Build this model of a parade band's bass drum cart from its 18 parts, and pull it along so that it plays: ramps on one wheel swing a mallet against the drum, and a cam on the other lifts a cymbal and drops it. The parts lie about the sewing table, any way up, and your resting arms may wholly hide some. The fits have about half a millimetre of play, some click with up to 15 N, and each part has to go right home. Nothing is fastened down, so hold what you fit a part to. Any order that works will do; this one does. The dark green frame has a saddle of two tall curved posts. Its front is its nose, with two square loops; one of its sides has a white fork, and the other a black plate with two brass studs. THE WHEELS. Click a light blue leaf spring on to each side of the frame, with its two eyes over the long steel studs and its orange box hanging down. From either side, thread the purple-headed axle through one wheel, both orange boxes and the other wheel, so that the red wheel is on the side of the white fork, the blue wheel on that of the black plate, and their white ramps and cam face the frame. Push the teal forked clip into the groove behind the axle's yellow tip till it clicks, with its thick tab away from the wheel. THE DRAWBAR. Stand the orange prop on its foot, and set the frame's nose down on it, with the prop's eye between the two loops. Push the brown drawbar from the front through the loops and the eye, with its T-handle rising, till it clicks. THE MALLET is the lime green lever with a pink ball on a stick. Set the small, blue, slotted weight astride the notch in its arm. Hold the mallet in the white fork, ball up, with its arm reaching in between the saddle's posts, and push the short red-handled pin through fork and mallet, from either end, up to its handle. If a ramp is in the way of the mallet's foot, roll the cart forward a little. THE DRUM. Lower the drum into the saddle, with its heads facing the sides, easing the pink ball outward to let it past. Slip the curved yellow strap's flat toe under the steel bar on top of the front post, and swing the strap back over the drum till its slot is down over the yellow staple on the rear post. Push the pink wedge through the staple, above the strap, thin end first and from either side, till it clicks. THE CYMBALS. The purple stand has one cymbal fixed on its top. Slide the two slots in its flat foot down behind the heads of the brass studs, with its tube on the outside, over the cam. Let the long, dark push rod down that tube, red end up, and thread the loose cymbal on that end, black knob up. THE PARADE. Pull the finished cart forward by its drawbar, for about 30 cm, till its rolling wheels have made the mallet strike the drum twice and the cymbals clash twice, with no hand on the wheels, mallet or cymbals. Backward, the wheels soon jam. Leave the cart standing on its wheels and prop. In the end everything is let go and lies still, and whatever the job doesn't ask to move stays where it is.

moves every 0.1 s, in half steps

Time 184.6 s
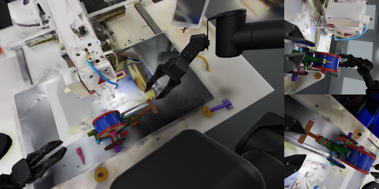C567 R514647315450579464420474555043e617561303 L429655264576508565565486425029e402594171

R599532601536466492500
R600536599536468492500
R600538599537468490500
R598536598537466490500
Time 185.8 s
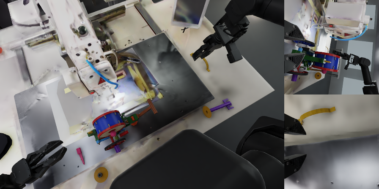C567 R576669375480597514410488459043e616569306 L429655264576508565565486425029e402594171

R584532586535466493500
R564540567525474495500
R545548548518482496500
R524542528509492496500
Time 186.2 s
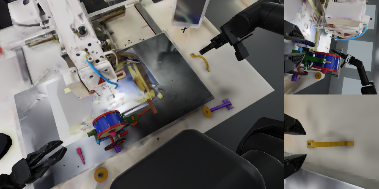C567 R588677388480594528418500443043e618572306 L429655264576508565565486425029e402594171

R507534508
R497516505
R499506502
hold
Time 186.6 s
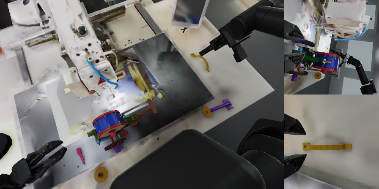C567 R589680389481594528418500443043e616573307 L429655264576508565565486425029e402594171

hold
hold
R496506503500500500487
R496512503500500500487
R495522504499500497490
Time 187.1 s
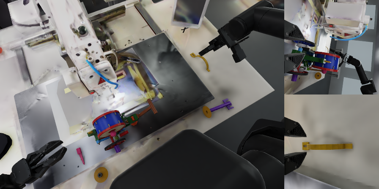C567 R588681389481594528418500443033e615574308 L429655264576508565565486425029e402594171

R495530506
R494534508
R496534507
R497530505
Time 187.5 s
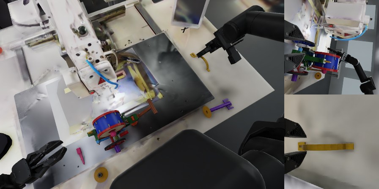C567 R587687391482594528418501443031e611575311 L429655264576508565565486425029e402594171

R497526505
R498520504
R496514503
R499506502
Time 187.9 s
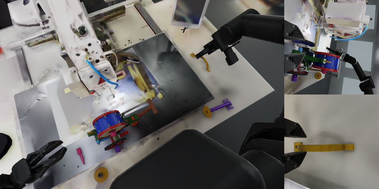C567 R586691392482594528418501443031e608577313 L429655264576508565565486425029e402594171

hold
R499500502500500500470
R499500502500500500470
R498500499500500500479
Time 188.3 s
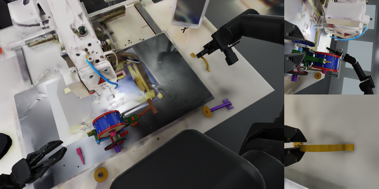C567 R586691392482594527418501443012e608578313 L429655264576508565565486425029e402594171

R500498500500500500489
R500498500500500500489
R500498500500500500489
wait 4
R500490500 L504488505501498503523
R500478500 L509478509500498504523
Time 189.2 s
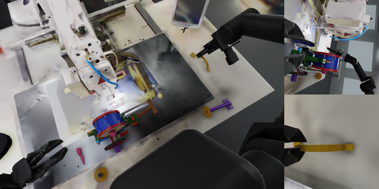C567 R586690392482595527418501443012e608577313 L429655264576508565565486425034e402594170

R489456490500496500490 L516454517499498511517
R480440478500492500490 L525438526499500515506
R453432455502484501490 L533426537498508521500
R432434435502478501490 L541428542493516526500
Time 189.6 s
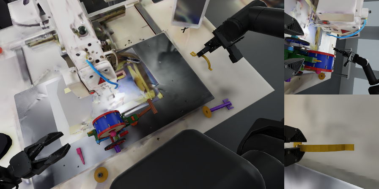C567 R581680384481595525423502437012e615571308 L436645269576521561564490424051e404588163

R416436418499474502490 L542428544495528527500
R414434415502472501490 L543434543494536524500
R414436410502470501490 L543442543499540515500
R412436409501470503490 L542444540501544507500
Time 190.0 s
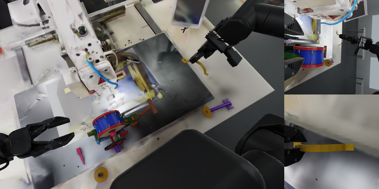C567 R565668365477595520437501423012e622568301 L445633277586533538542494410051e401586171

R414438410502470501490 L535452536504542497500
R414438410500470500490 L534448538510540489500
R416438411500470500490 L537460533510532485500
R417438412503470499490 L542468531509524482500e498526573
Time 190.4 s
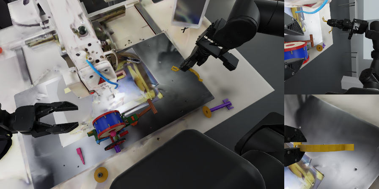C567 R548656346474595514454500411012e622563300 L453623284596525516517498401051e397586190

R418440410501470498490 L550486521507514486500e501528546
R421440409501470498490 L560500515505506491500
R422442412503470499490 L566510507
R420442411501470498490 L570512505
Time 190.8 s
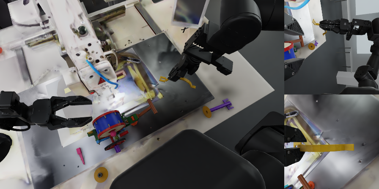C567 R534646329472596509470500404012e616554301 L463622287597519513513500401051e398589196

R418442410501468498490 L570516505
R420442411503468499490 L571516503
R420442407501470498490 L568516504
R419442408501470498490e419420483 L564516502e504522518
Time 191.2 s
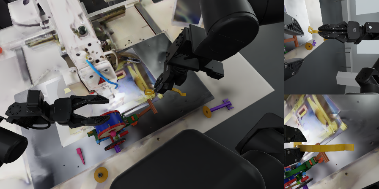C567 R515633307472596501494499400012e601538301 L479626289597520513513500401051e398591200

R423446415503470499490 L547512500e504520513
R428448417503472499490 L531506500
R444462439503480499490 L515504501
R459472461502486501490 L505502498
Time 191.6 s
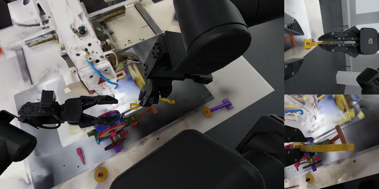C567 R503624293473596497510500401012e588527297 L484627289597519512512500401051e398593202

R481486481500494500490
R491494495
R497500501
R497500501
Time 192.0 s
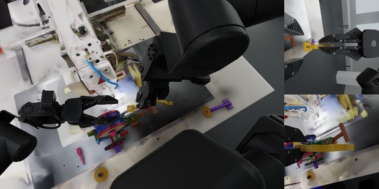C567 R502623291473596496512500401012e586526296 L484627289597519512512500401051e398593202

hold
L506502501500500500491
L512502502498500499491
L526502502497500501493
L537502503
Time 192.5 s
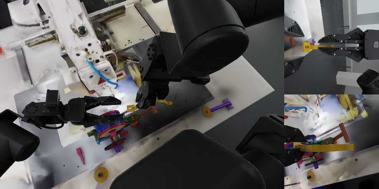C567 R501623291473596497512500401012e586526296 L488627290597520512513499401043e399593203

L538502501
L536504501
L531506500
L530506500
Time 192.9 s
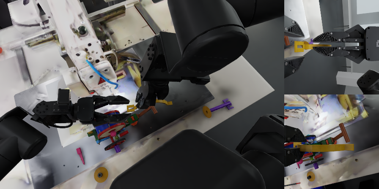C567 R501623291473596497512500401012e586526296 L493628290597520512513499401043e399594206

L522506500
L516506499
L507504499
L503502499
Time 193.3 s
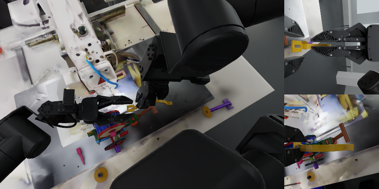C567 R501623291473596497512500401012e586526296 L496628290597520512512499401043e399595207

L503502499500502500460
L503502499500502500460
L500502500500500500467
L500500500500500500477
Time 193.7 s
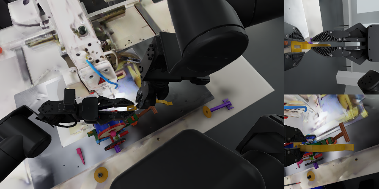C567 R501623291473596496512500401012e586526296 L497628290597520512512499401023e400595208

L500500500500500500477
L500500500500500500477
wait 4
R499500502500500500514
R500500500500500500512
R500500500500500500510
hold
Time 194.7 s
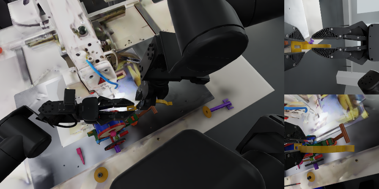C567 R501623292473596497512500401022e586526296 L497629290597520512512499401023e400595208

hold
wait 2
R504486500
R509472500
R512448504
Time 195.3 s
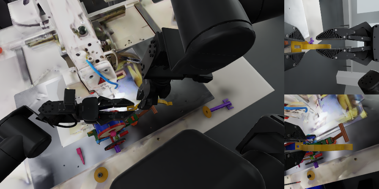C567 R503620291474596496512499401022e587525295 L497629290597520512512499401024e400595208

R516432504
R511438506
R506454505
R504478505
